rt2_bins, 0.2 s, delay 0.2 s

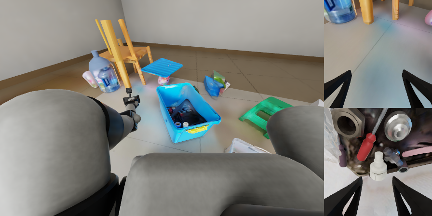R 180 -581 64, 17 -29 -94, 85 52 -1, 52. L 718 346 206, 85 24 -47, 27 -96 0, 89. Base. Camera 63 59 751, 70 1 -71, 1 -100 -1

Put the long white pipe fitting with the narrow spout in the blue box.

0 128 126 120 128 128 128 113 128 128 128 128 128 128 2 128 128 128
